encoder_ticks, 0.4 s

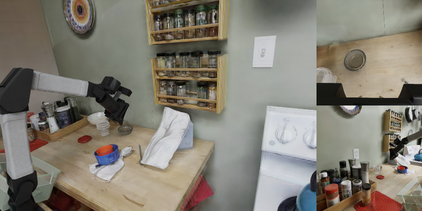R joints -5 99 77 -24 -13 6, 447 3 132, 68 17 -71, -1 -97 -24, 31. Camera -116 -633 494, 78 54 -33, 54 -83 -8
1991,3180,2926,1770,1902,2118,31

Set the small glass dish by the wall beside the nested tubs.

1981,3376,3034,1863,1788,2161,31
